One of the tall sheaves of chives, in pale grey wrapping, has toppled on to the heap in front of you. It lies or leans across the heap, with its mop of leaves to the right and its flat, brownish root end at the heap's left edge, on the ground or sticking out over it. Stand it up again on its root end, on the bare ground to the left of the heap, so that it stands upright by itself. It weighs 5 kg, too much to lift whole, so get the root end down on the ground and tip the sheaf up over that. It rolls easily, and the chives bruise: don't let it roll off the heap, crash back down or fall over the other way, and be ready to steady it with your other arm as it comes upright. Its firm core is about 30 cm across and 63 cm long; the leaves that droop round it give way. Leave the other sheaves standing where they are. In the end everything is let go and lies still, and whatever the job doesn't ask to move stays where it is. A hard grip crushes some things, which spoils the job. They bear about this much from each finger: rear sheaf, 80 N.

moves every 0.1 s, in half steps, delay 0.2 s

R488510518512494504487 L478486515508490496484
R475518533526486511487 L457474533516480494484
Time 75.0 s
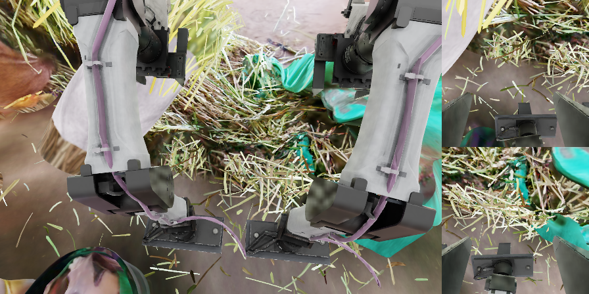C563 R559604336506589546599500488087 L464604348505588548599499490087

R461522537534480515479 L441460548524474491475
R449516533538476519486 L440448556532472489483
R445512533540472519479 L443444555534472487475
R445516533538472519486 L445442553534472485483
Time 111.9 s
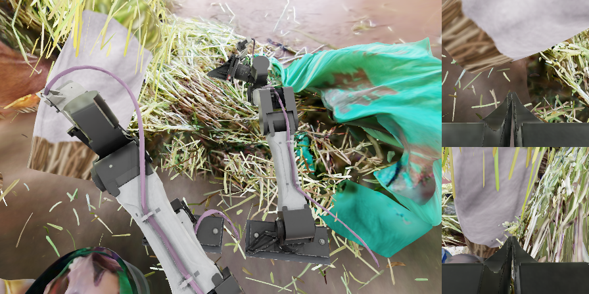C563 R482666415407488534507587549000 L422620324431543558564499577000

L494498498
L496494500
L498494500
L500494500
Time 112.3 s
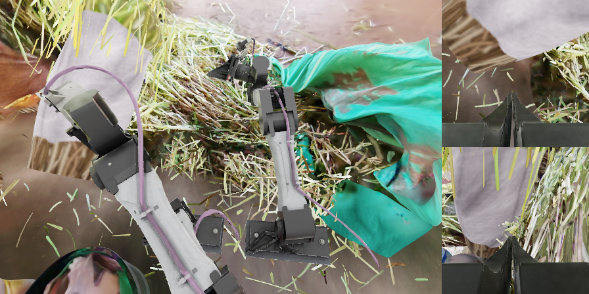C563 R482666415407488534507587549000 L421621323430544556563500578000

L500494500
L500494500
L500494502
L500494502
L500494502
L500494502
L500494502
L500494502
L500494500
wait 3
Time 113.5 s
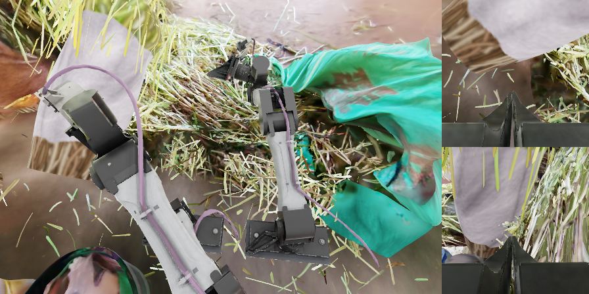C563 R482666415407488534507587549000 L421620323430544556563500578000

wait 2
R491492472510496496500 L476498513504504494500
R483484444520494491500 L449496525508508488500
R478478431522492489500 L443500533508514484500
R468458423532488485500 L449506541509522480500
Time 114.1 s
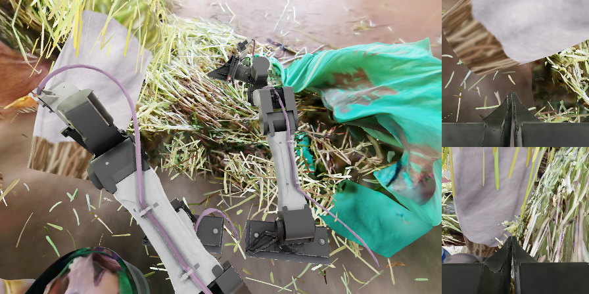C563 R483668412407489534508586550000 L415618323428543555559497580000

R462448417538486483500 L451500547511526480500
R464456419536486485500 L455492547512524482500
R466462417538486485500 L455490547514524484500
R468472413536488483500 L451490547514524482500
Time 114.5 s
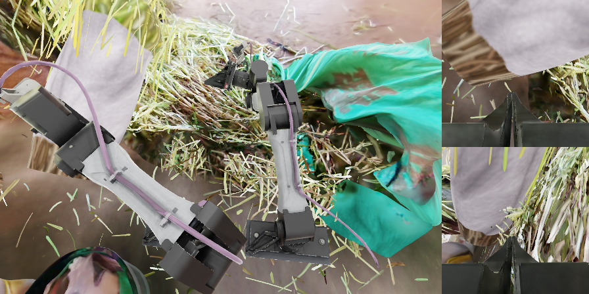C563 R478662401405492529512579561000 L403620328436549559562487578000

R470476415534488485500 L453492543512522484500
R466474415538486485500 L451496545514520482500
R464478411536486485500 L449496545514520482500
R466482413534488485500 L449496543514518482500
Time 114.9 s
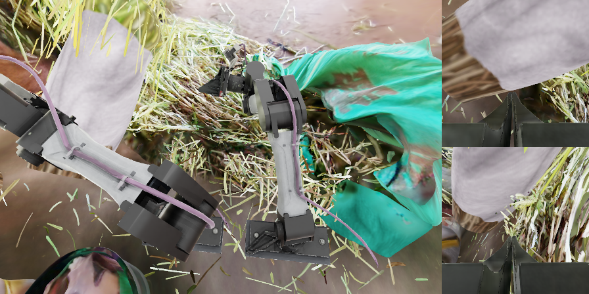C563 R474659389403495524514568572000 L392619334445550566565476572000

R462486413536488485500 L451500543514518482500
R462488413536488485500 L451500545515518480500
R462492415536488485500 L453502545515516480500
R460498417536490487500 L453510547515516478500
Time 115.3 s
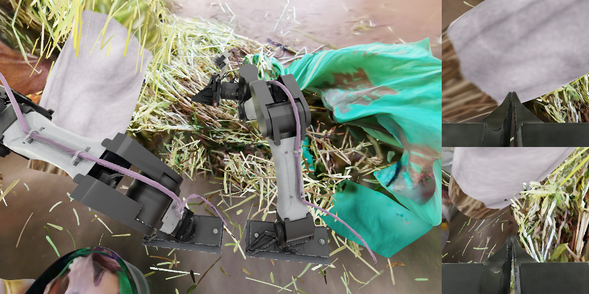C563 R468657375401500517514557581000 L381618340452550572567467567000

R460502417536492487500 L455516547515514476500
R460506419532492487500 L457518547513514476500
R458510421530494487500 L459522547513514476500
R458512425532494489500 L457524549513514478500
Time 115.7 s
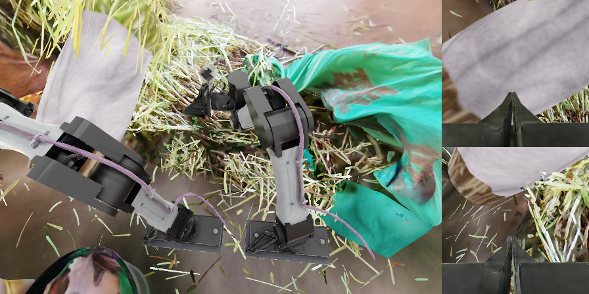C563 R461657362401505511513543589000 L370619347461549578567458561000

R460516427528494489500 L459526549513512478500
R460520427526496489500 L463534549513512478500
R460522425526496489500 L465538551511512478500
R460520427524496489500 L467538551511512478500
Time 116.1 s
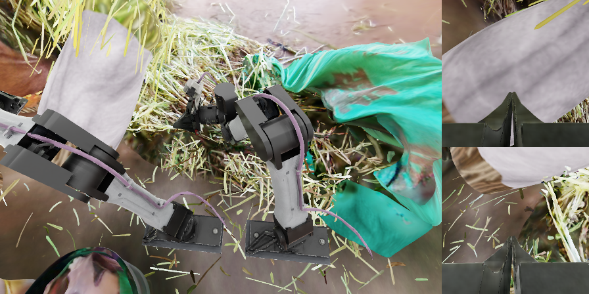C563 R454659350401510508510530595000 L360622354468547582566449555000

R460522429526496489500 L467542553511510478500
R462522431526496489500 L468544557511512478500
R464524431524498489500 L472544557509512478500
R464522431524498489500 L472546557509512480500
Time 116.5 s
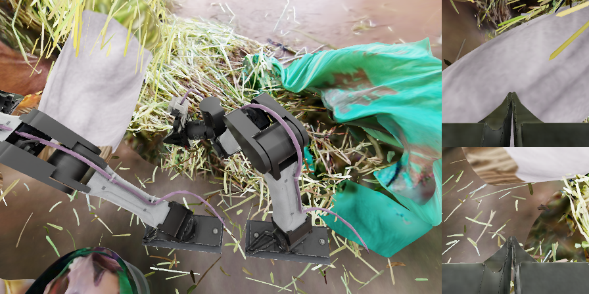C563 R446663338401515505508518598000 L350627361473545585564442551000

R462522431524498489500 L474548559511512480500
R464520433524498491500 L476546563511512480500
R481514457516500492500 L492556560506512482500
R497506480510502496500 L507562554504510486500
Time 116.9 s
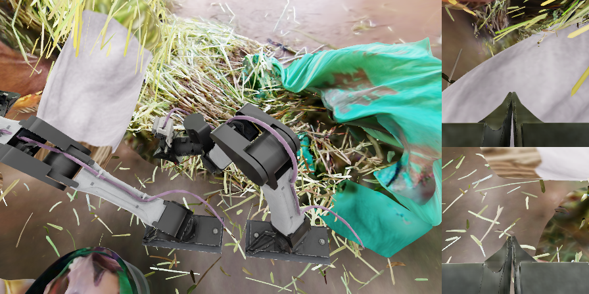C563 R438667326402520504505506600000 L341632368478543588561436547000

R506502496506504498500 L519564551502510488500
R510502494 L521562549500508490500
R508500490 L525568541498508488500
R508500488 L529572533496508486500
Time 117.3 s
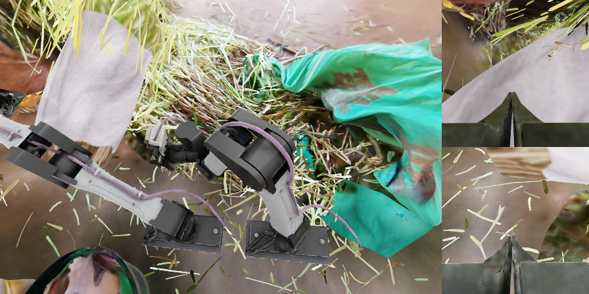C563 R436668325403522506506501600000 L340639374481542589560434544000

R504498490 L529574525496506484500
R502498492 L528570519494506484500
R500498494 L530562517494506484500
R500500496 L530552519496506486500
